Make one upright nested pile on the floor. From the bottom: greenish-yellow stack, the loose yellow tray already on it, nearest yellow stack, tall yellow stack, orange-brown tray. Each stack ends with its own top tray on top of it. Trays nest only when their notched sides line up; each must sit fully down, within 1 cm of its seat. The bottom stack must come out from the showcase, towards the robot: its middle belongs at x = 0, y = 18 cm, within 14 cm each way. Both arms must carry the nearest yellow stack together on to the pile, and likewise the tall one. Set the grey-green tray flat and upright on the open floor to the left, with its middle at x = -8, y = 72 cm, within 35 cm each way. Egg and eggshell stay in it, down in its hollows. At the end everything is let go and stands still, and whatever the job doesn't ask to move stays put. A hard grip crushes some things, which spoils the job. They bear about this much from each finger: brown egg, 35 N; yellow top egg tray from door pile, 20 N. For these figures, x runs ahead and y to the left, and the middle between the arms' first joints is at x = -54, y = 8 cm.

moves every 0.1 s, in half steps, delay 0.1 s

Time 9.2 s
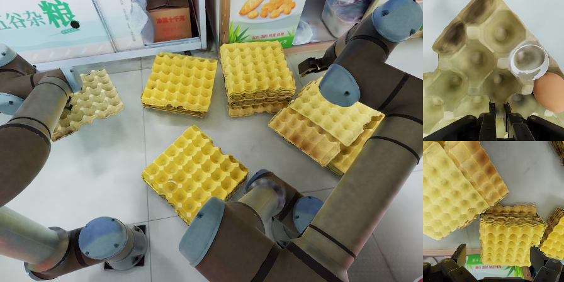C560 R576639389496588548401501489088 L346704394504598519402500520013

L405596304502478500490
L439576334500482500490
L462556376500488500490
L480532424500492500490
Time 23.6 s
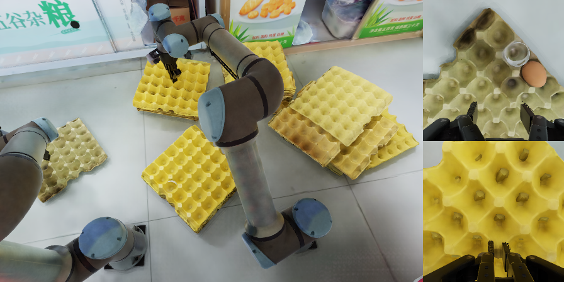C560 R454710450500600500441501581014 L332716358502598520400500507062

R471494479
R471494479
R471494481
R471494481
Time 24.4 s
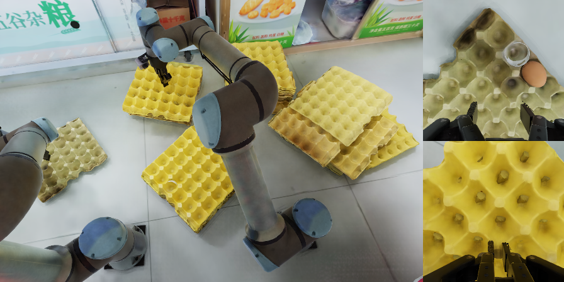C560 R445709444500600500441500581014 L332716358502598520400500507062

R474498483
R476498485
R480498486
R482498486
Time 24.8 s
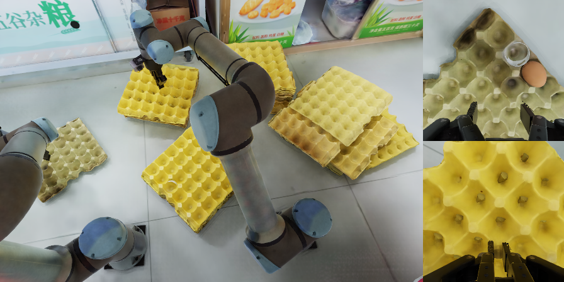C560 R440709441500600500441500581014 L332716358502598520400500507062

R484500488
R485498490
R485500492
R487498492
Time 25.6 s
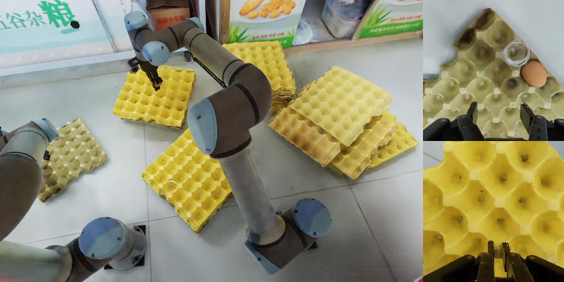C560 R437707438501600499441501581014 L332716358502598520400500507062

R498466500
R498482500
R498494500
R500496500
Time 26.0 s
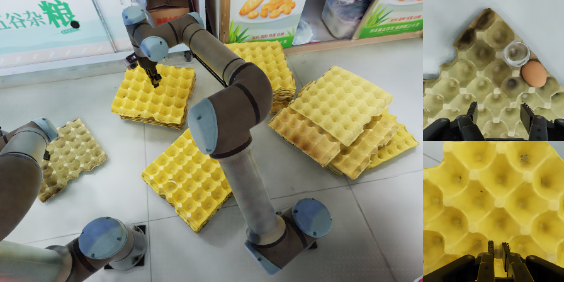C560 R437703438500600500441501581014 L332716358502598520400500507062

R500496500
R498496500
R498494500
R498494500
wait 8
R489482511
R477462523
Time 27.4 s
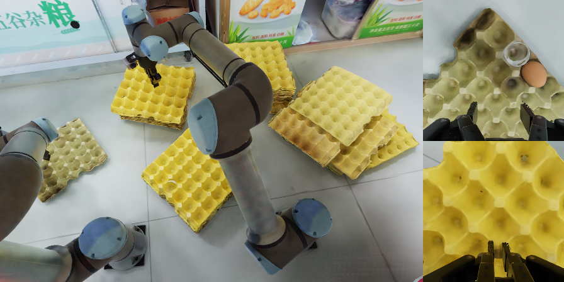C560 R436702438500600500441500581014 L332716358502598520400500507062

R471464528
R474482521
R478492519
R478492519
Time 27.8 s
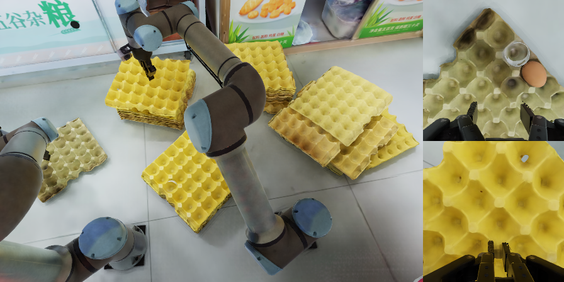C560 R432696442500600500441500581014 L332716358502598520400500507062

R484494516
R491500509500454500500
R496504502500410500500
R500506500500378500500
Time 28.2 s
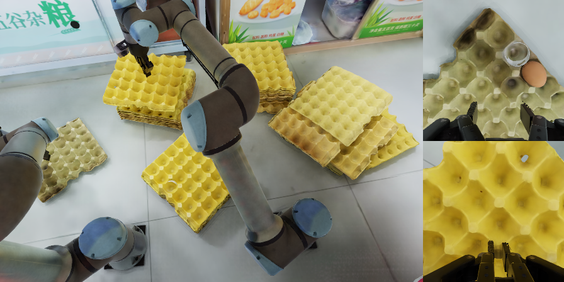C560 R429695445500600500430500571014 L332716358502598520400500507062

R500502500500380500500
R500502502500380500500
R500502502500380500500
R502502502500380500500
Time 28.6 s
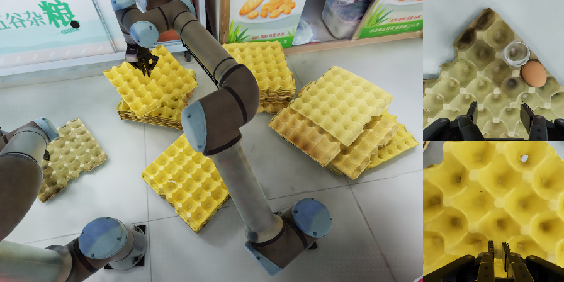C560 R429695445500600500400500492014 L332716358502598520400500507062

R502502502500380500500
R502514500500424500500
R500526502500468500500
R500536502
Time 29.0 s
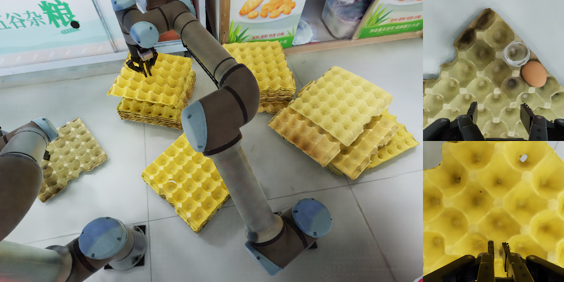C560 R429696445500600500418500443014 L332716358502598520400500507062

R500534502
R502538500
R502538500
R502536500
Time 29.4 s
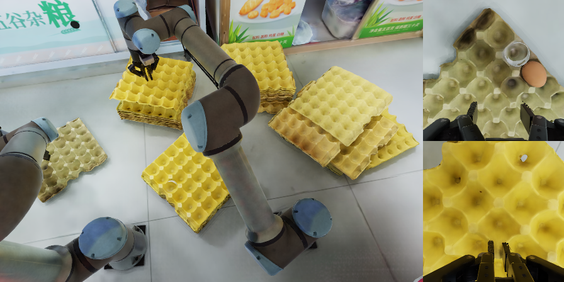C560 R429702445500600500418500443014 L332716358502598520400500507062

R500522502
R500520502
R500520502
R502528500
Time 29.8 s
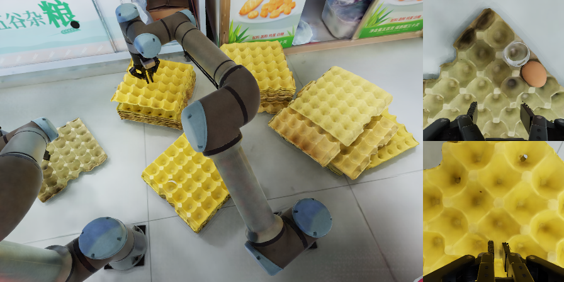C560 R429706445500600500418500443014 L332716358502598520400500507062

R502526500
R502522500
R500522502
R500520502
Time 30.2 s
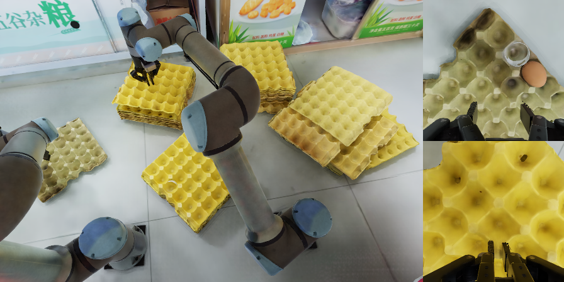C560 R429709445500600500418500443014 L332716358502598520400500507062

R500518502
R502512500500500500516
R502510500500500500516
R502506500500500498515
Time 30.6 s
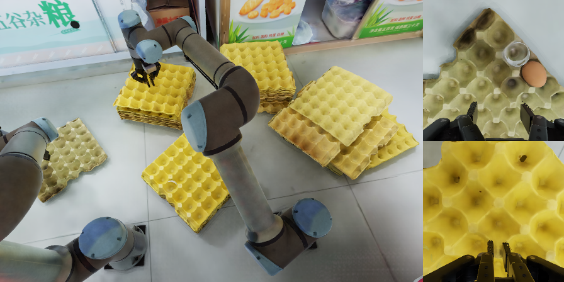C560 R429712445500600500418500443029 L332716358502598520400500507062

hold
R502498502
R502500500
R500480500
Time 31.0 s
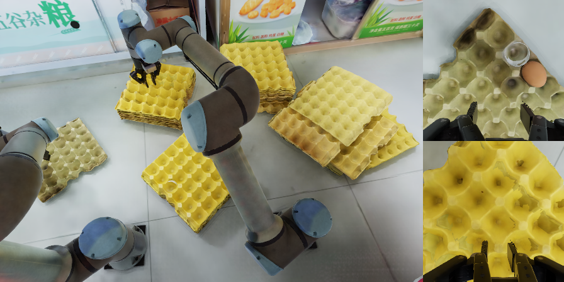C560 R429710445500600500418500443030 L332716358502598520400500507062

R500460500
R500430502500500500532
R502412500500500500532
R502436502500500500530
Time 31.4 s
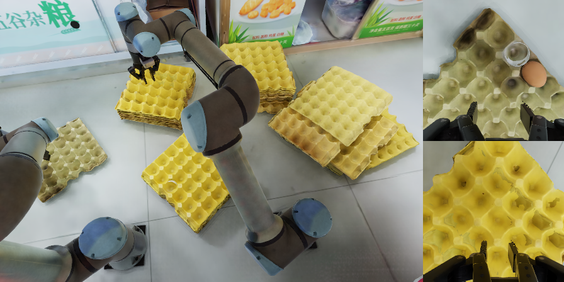C560 R429700445500600500418500443046 L332716358502598520400500507062

R502474502500500500516
R500504502
R500504502
R500504500
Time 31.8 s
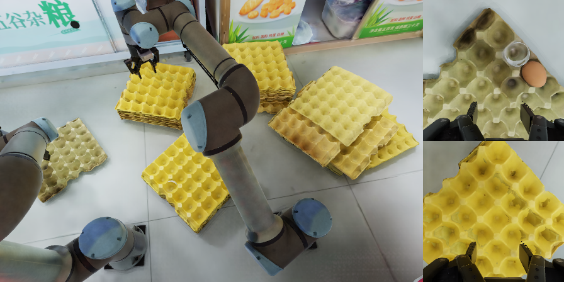C560 R429696445500600500418500443063 L332716358502598520400500507062

R502506500
R502506500
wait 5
R506500499
R522500495496496500500
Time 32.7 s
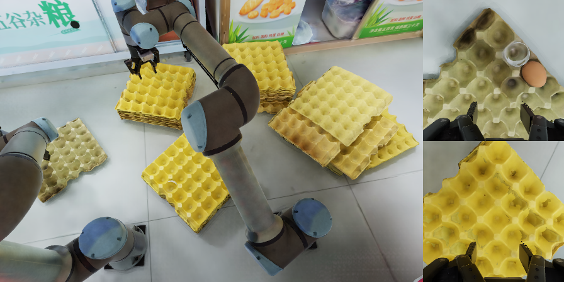C560 R429696445500600500418500443063 L332716358502598520400500507062

R547498488492494501500
R572498479486492502500
R595500466482490504500
R609500452479488507500
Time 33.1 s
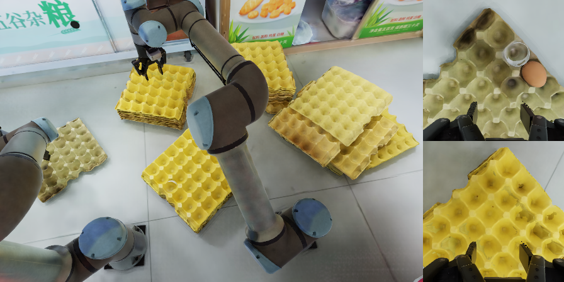C560 R441696441500600492420495440063 L332716358502598520400500507062

R621502437477488509500
R627502422475488509500
R630508407475488511500
R628508393476488515500
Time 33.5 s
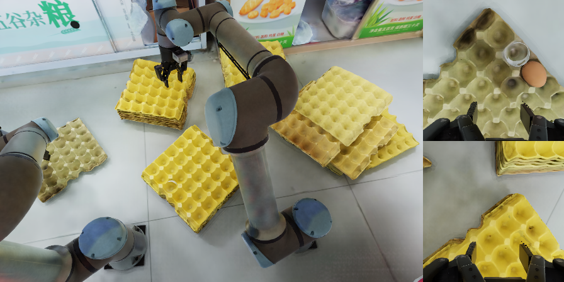C560 R460697430495598479425483436063 L332716358502598520400500507062

R621514384476490517500
R610514379478490519500
R594518377480492521500
R580518379482492520500
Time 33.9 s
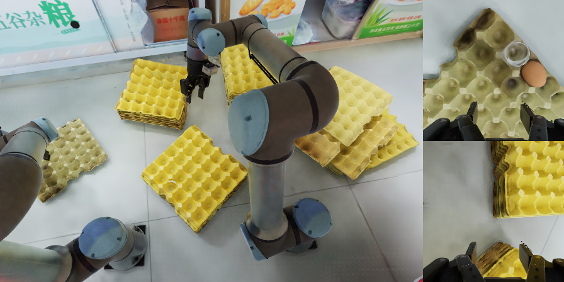C560 R482699409487592464432465435063 L332716358502598520400500507062

R565518391486496518500
R551516409490496515500
R535514429491498511500
R519508457495498509500
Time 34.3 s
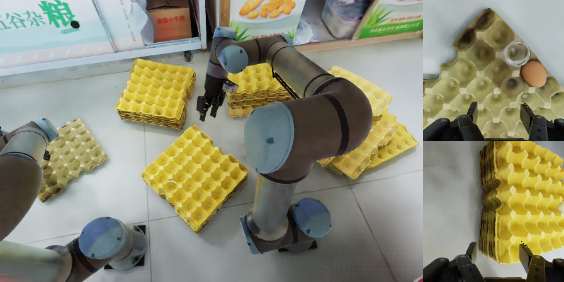C560 R493702390478587456439453436063 L332716358502598520400500507062

R508504481
R501502496
hold
hold
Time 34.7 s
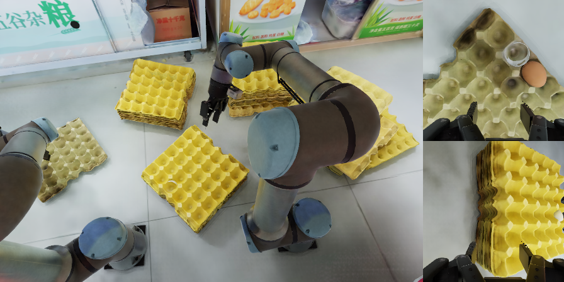C560 R495703386476586455441450437063 L332716358502598520400500507062

hold
R497512494
R495522489
R492528483
R492526485
R490526485
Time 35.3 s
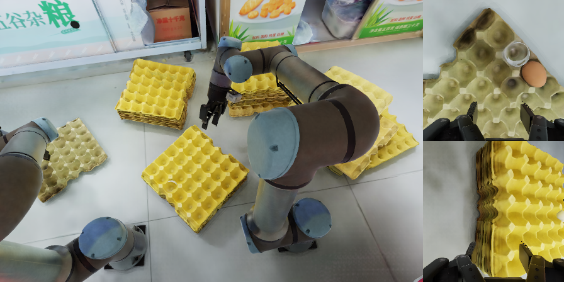C560 R494707384476586455441450437063 L332716358502598520400500507062

R490528485
R490530483
R492528485
R492526485
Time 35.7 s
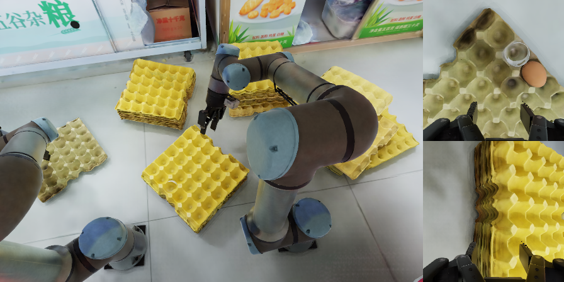C560 R492712381476586455441450437063 L332716358502598520400500507062

R492526487
R492526485
R492526487
R494522487
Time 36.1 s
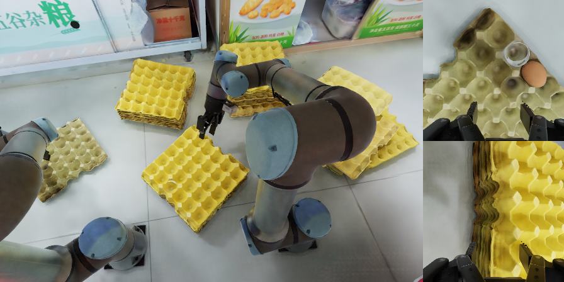C560 R491717379476586455441450437063 L332716358502598520400500507062

R495518491
R497514492
R495512495
R498506496500500498460
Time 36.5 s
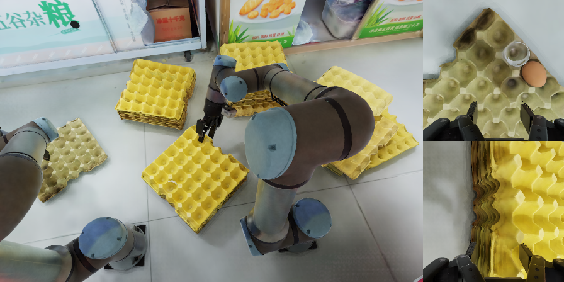C560 R490719377476586455441450437063 L332716358502598520400500507062

R498502498500500498460
R500500500500500500460
R500502500500500500460
R500500500500500500460
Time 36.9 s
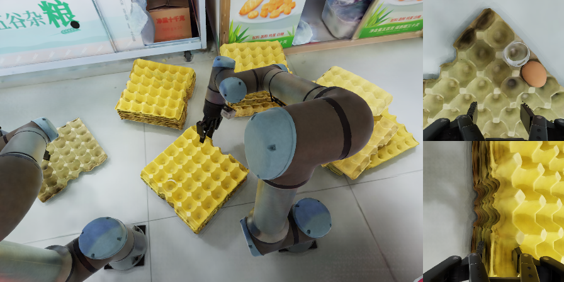C560 R490720377476586455441450437041 L332716358502598520400500507062

R500500500500500500460
R508498497500506500460
R514498496500510500490
R523498493500518500490
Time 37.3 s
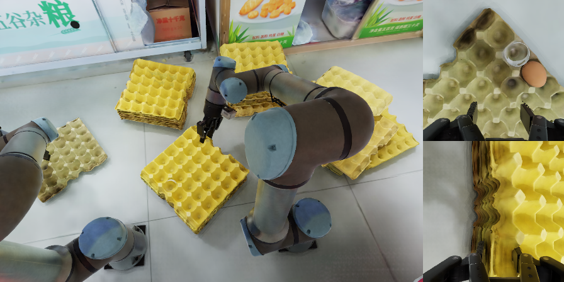C560 R491720377475586455439450439041 L332716358502598520400500507062

R525498491500522500490
R521498491500518500490
R519498492500518500490
R523500491500520500490
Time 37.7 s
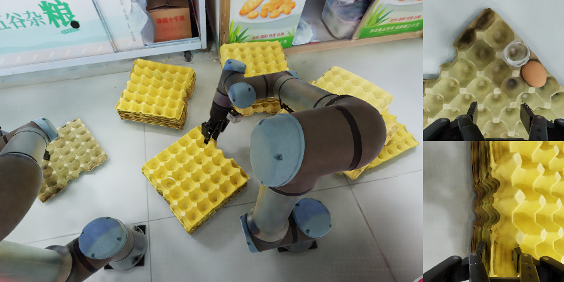C560 R495720375470586458432450446041 L332716358502598520400500507062

R521500491500518500490
R519498492500518500490
R521498489500520500490
R519498490500518500490
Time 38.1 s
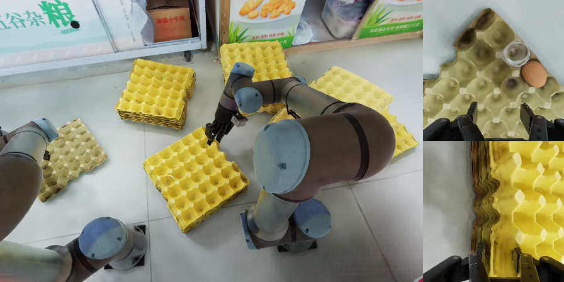C560 R499720373465586462426450455041 L332716358502598520400500507062

R519500488500518500490
R521500487500520500490
R519498488500518500490
R519498488500518500490
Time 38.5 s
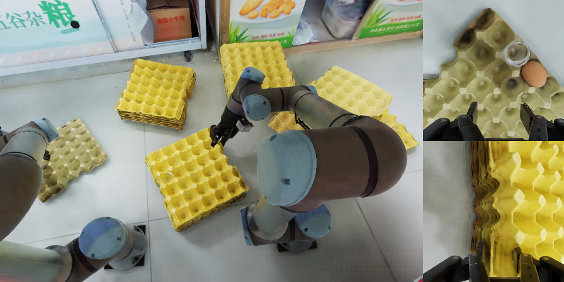C560 R503720371461586467421450464041 L332716358502598520400500507062

R518498484500520500490
R516500486500518500490
R516500486500518500490
R516500486500518500490
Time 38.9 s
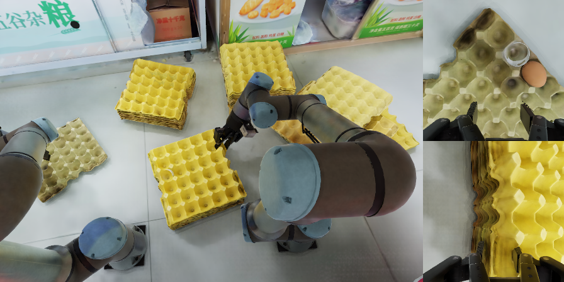C560 R506720369458586470418450472040 L332716358502598520400500507062

R516498484500518500490
R514498486500516500490
R514498484500516500490
R514500484500518500490
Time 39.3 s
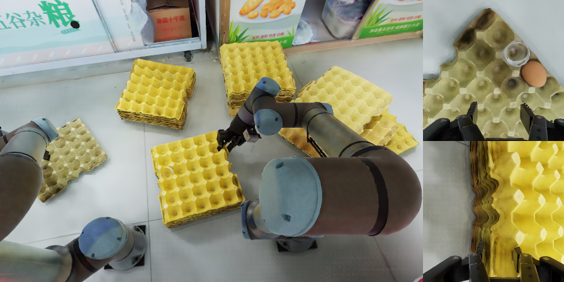C560 R509720365455586476415450482040 L332716358502598520400500507062

R507500491500510500490
R507500491500510500490
R509498489500510500490
R510498487500514500490
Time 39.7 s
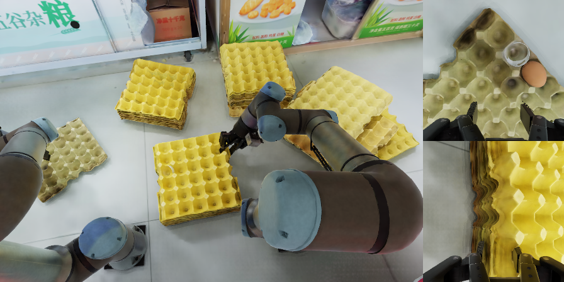C560 R510720364454586479414450487040 L332716358502598520400500507062

R509500489500512500490
R505500491500510500490
R505500493500508500490
R505498493500508500490
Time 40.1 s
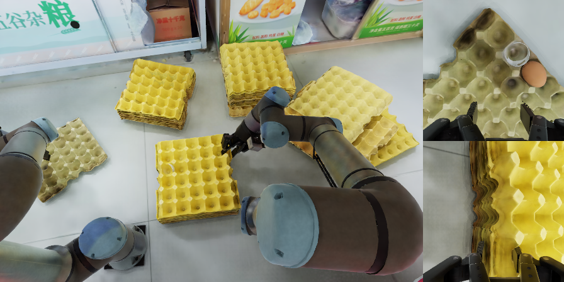C560 R512720361452586482413450493040 L332716358502598520400500507062

R505500491500508502490
R505500491500508502490
R503500492500506500490
R503498494500506500490
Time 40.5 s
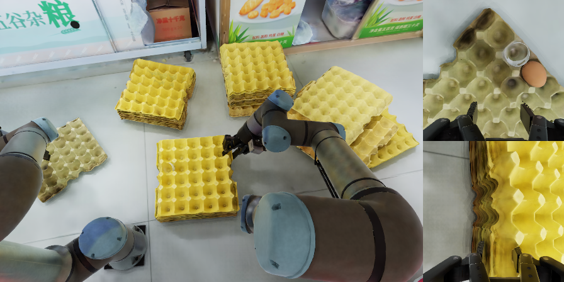C560 R513720360451586485413450497040 L332716358502598520400500507062

R503500494
R503500494500506500490
R501500494
R503500494500506500490
